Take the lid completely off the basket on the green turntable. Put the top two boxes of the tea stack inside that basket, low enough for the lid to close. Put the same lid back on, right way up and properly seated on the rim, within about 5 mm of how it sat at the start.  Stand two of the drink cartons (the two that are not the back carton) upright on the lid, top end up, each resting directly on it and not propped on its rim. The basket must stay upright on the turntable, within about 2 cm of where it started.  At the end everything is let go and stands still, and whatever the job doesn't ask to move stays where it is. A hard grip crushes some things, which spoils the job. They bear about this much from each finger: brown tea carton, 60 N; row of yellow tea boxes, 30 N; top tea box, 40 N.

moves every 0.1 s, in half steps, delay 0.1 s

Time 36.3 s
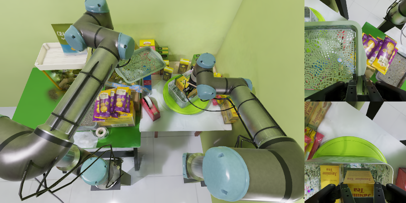C562 R556715379497599510419504441046 L453662385500600500418500442013

R500542500
R500544500
R500548500
R500550500
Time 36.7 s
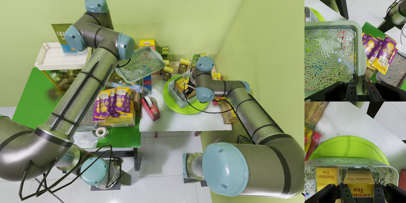C562 R556719379497599510419504441046 L453662385500600500418500442013

R499550498
R499552498
R499552498
R500540500
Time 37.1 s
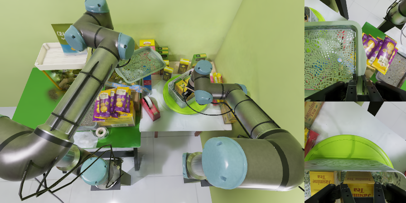C562 R556725379497599510419504441046 L453662385500600500418500442013

R500528500
R500518500
R500510500500500500516
R500506500500500500516
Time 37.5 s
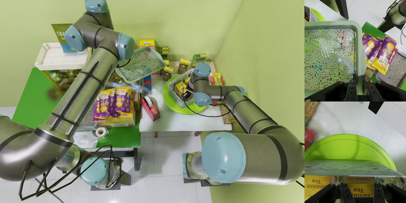C562 R556729379497599510419504441046 L453662385500600500418500442013

R499504498500500500516
R499502498500500500516
R500488500500500500511
R500476500
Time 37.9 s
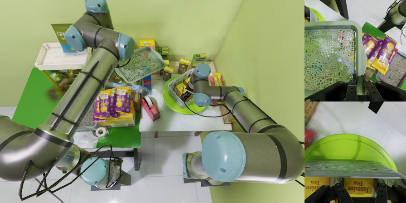C562 R556729379497599510419504441062 L453662385500600500418500442013

R500462500
R500452500
R500448500
R500448500
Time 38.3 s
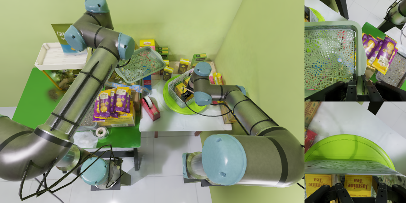C562 R556725378497599510419504441062 L453662385500600500418500442013

R500448500500500500508
R501448502500500500508
R501446502500500500508
R501446502500500500508
